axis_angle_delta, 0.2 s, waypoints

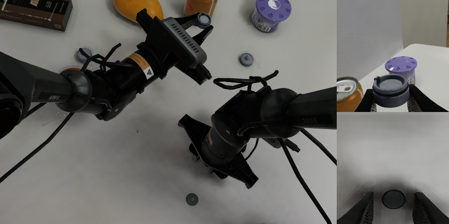R 196 -158 12, -1 0 -100, -69 -72 0, 32. L 409 -127 141, 68 -73 -7, -73 -68 -6, 26. Camera 3 -6 708, 39 -10 -92, -1 -99 10

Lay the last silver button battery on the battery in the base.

right position: 0.1 -0.1 -0.1; rotation: -0.25 -0.36 0.90 0.8; gripper: 0.6
left position: 0.0 -0.1 0.0; rotation: 0.50 -0.18 0.85 0.3; gripper: 0.4
